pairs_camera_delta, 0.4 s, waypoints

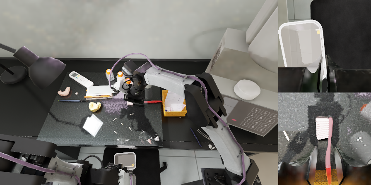R -10 48 760, -31 51 80, 5 -83 55, 34. L -81 368 672, 64 24 72, -2 95 -30, 6. Camera 663, -2 -58 -81

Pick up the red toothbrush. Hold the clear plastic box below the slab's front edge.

R: position x=-1 y=+11 z=-2 rotation rx=-2.0 ry=+0.4 rz=-0.2 grip=+1 | L: position x=+6 y=+8 z=+17 rotation rx=+0.1 ry=+0.8 rz=+0.3 grip=-6
